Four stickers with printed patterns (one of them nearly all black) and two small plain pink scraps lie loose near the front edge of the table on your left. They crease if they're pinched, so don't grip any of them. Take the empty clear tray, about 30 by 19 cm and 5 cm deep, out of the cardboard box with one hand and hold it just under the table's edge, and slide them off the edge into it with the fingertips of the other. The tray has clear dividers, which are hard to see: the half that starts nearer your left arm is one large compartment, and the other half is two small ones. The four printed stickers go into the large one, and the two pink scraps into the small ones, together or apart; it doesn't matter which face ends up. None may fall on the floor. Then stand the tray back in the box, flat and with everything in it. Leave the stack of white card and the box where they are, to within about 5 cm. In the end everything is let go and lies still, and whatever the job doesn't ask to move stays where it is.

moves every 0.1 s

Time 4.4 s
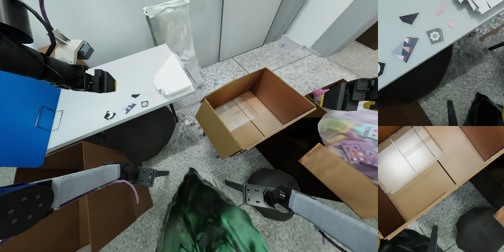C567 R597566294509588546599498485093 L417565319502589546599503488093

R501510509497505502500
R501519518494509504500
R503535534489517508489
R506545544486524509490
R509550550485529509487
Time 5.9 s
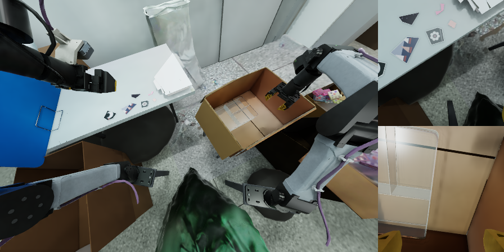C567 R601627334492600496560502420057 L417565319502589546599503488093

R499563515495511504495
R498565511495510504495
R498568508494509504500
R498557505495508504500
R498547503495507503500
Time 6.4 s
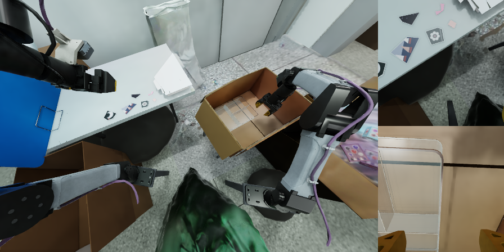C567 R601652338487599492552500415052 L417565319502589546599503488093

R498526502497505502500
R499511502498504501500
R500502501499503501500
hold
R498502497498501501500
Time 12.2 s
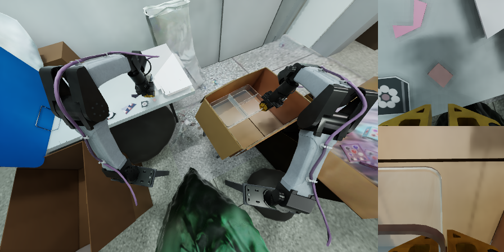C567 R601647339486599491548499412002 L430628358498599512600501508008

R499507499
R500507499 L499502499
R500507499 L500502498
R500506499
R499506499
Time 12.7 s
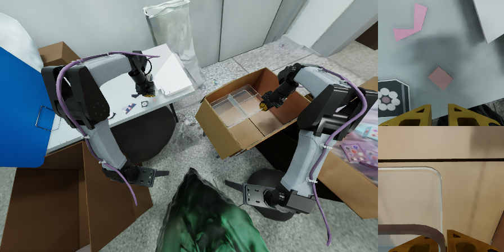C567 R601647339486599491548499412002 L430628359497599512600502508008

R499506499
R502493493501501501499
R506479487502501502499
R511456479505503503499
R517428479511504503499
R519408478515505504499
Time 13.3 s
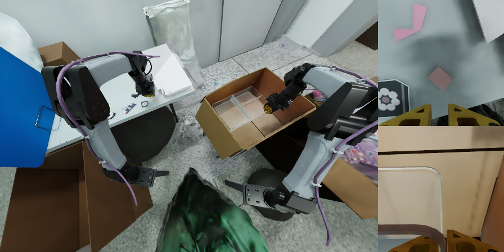C567 R604639332484598491545500411002 L430628359497599512600502508008

R517403475515505505499
R492419468511503506499
R467436462507501507499
R440462464504500507499
R422477474504499506499
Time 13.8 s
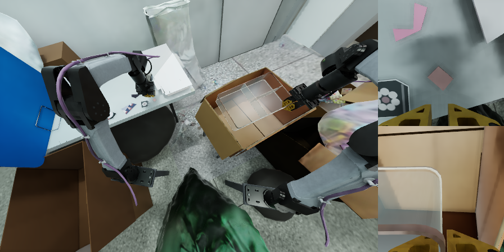C567 R599613319481598502542510410002 L430628359497599512600502508008

R414487483504500505499
R416492492507502504499
R422492496509504503499
R425492497510506503499
R424491498510506503499
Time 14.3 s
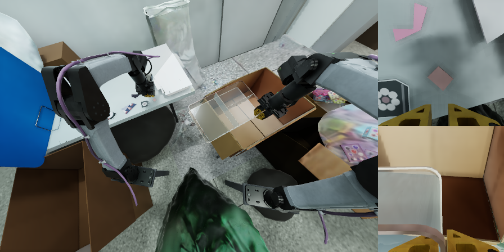C567 R565612310480598499548509413002 L430628359497599512600502508008

R423491498510507504499
R422492497510507504499
R423492497510507504499
R423492497510508504499
R424491498510508504499
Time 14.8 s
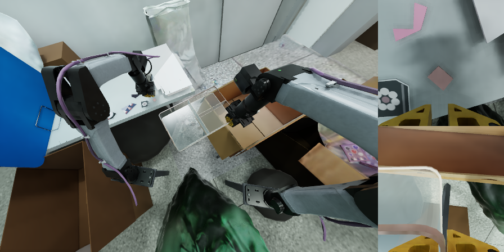C567 R533613302479598500550511414002 L430628359497599512600502508008

R424494500510508504499
R423497502509508504499
R423508508509508504499
R422517514510508505499
R429529518510508505499
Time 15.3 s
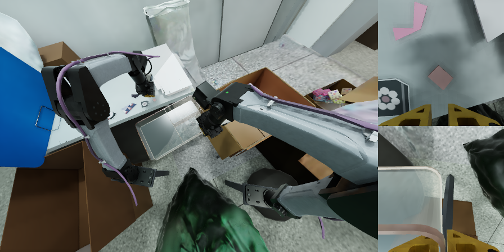C567 R506618294481598500551510414002 L430628359497599512600502508008

R435535521510508506499
R442542526510508507499
R446545529511507508499
R448548531511506508499
R449550531511505509499
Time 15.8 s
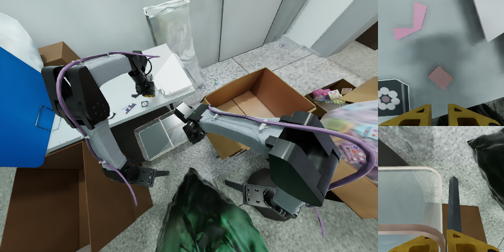C567 R491642295484599500548508413002 L430628359497599512600502508008

R448550531511504509499
R448550530511504510499
R447544533511503509499 L497503513500493500500
R446538536511503509499 L494506525500485500500
R448522541511504509499 L492516528500484500500
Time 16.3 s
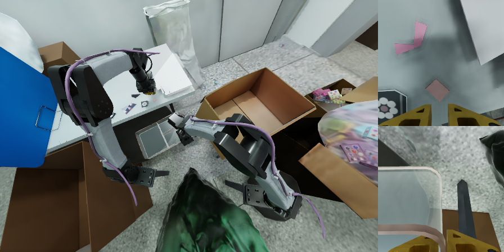C567 R478665300483599502547510412002 L431628364497599513599501514008

R452509544510504509499 L490526519498485500500
R457497545509504508499 L491533505497490501500
R462492543507504505499 L491533503498493501500
R470493537505504502499 L491528503501495501500
R478497532503504500499 L491526503501496501500
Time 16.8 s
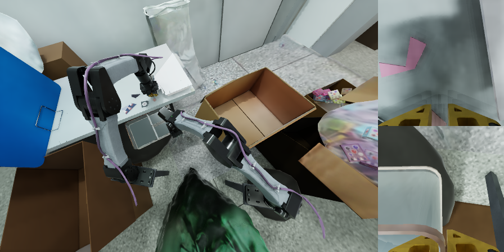C567 R460665314475596509545520413002 L431637366496600509598502522008

R492502521502504499499 L491521503502497501500
R501504513501504498499 L492516505502497501500
R507504508501504498499 L492512505502497501500
R503501511502504499499 L492510504502497501500
R498500513504504501499 L492510505502497501500
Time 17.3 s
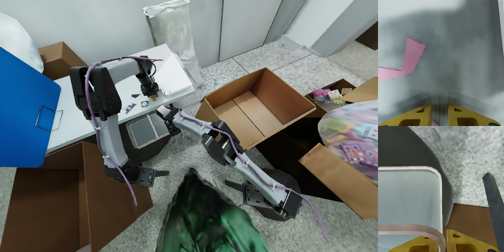C567 R460666315478597507545516412002 L431639366496600509597502523008

R497499515505504502499 L492511505502498501500
R498499513504503502499 L492510504502498501500
R497499511504502502499 L492510504502498501500
R495499509503501503499 L492510504502498501500
R493498506503500503499 L492510504
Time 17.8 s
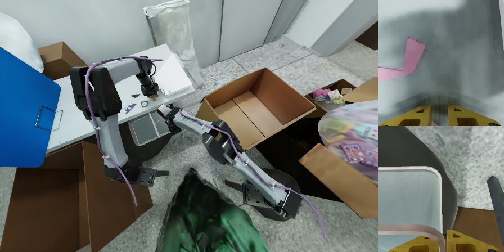C567 R462666317479597510542518411002 L431639366496600509597501523008

R493497503502500503499 L492510504
R494497502 L492510504
R496498500 L492510504
R498498499 L492510504
R499499498 L492510504
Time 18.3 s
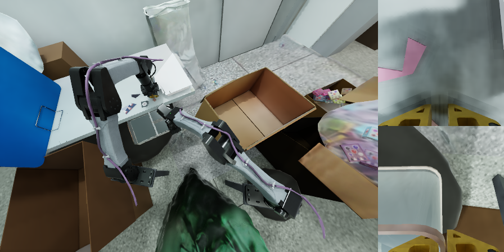C567 R460666319477597511541520411002 L431639366496600509597501523008

R500499498 L492510504
R500500498 L492510504
R500500498 L492510504
R500500498 L492510504
R500500498 L492510504
L493510503
L492510503
L493511501
L494511499
L495510497
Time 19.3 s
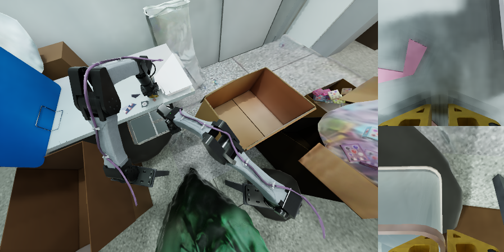C567 R460666319477597512541520411002 L431639366497599510597501523008

L496510495
L497509493
L498508490
L499508487
L500508485497499502500
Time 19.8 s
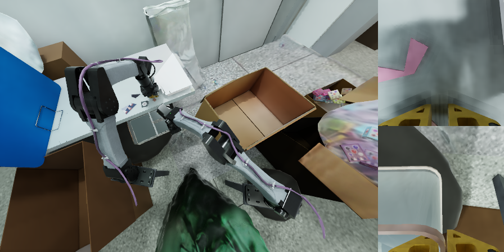C567 R460666319477597512541520411002 L431639366497599514597499524008

L501508481496500502500
L503508477495500502500
L504508473495500502500
L504508468493500502500
L505508462491501502500
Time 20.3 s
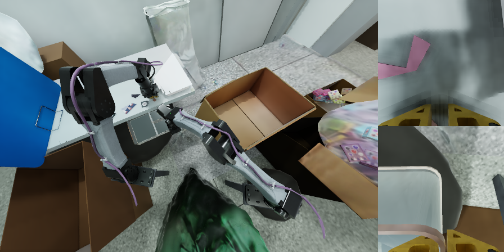C567 R460666319477597512541520411002 L431639365496598520597498526008

L506508459490501502500
L507508456489501501500
L509508455489501501500
L509508455488501500500
L510508455488501500500
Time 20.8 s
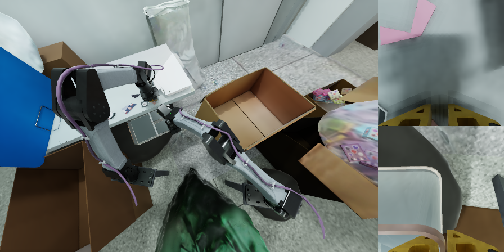C567 R460666319477597511541520411002 L431639359495598521596499527008

L510508456488502500500
L511508455488502500500
L511508454488502500500
L511508454488502499500
L510492457488501499500
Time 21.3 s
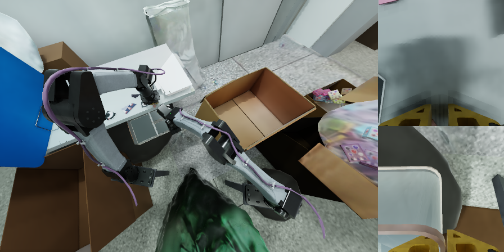C567 R460666319477597511541520411002 L433639353493598521596501527008

L509475462489500499500
L504462475490496499500
L500448492493492499500
L494451522500487498500
L488464539502484499500
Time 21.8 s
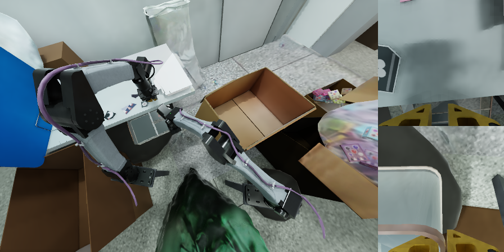C567 R460666319477597511541520411002 L433628355493598518594501534008

L480489541499482500500
L476507537495480501500
L480507528494483502500
L484498523497486502500
L492491509497491501500
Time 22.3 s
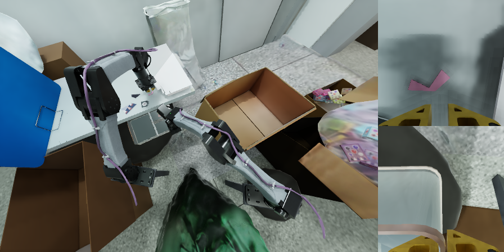C567 R460666319477597511541520411002 L426631374489598518584500554008

L496489498497495501500
L498491491496498501500
L499493491496499501500
L500492492496499501500
L500492493497500501500
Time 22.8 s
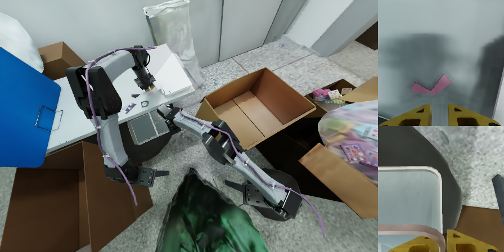C567 R460666319477597511541520411002 L425630374488598516583501556008

L500493494
L500497494
L501497496
L501496499
L501496500
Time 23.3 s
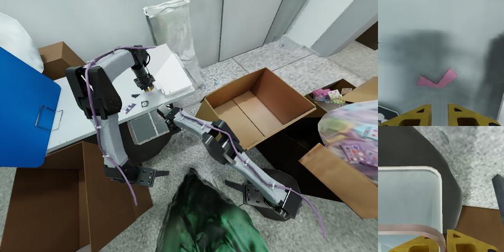C567 R460666319477597511541520411002 L425630372487598513582503556008

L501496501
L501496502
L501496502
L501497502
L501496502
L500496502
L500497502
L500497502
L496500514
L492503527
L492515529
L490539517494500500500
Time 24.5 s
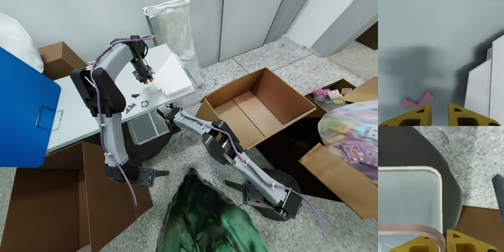C567 R460666319477597511541520411002 L424624383488596523582497557008

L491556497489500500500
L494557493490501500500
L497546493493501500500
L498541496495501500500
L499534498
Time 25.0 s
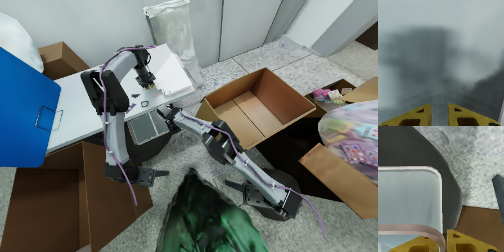C567 R460666319477597511541520411002 L423635381487598516582501557008

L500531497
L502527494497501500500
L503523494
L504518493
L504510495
